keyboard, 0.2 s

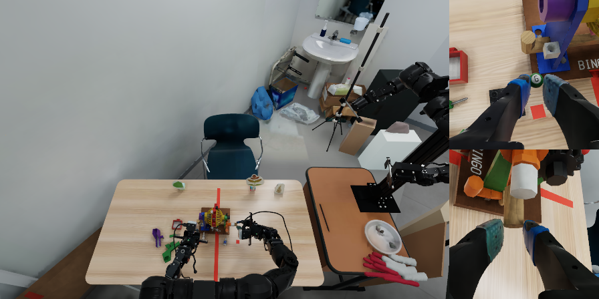R 62 1176 419, -75 50 44, 3 -64 77, 15. L -160 1165 386, 12 66 74, 99 1 -17, 11. Camera 1273, -1 78 62, 100 1 0

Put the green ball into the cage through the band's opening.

R> x15 L> d34 r33 s2 x11
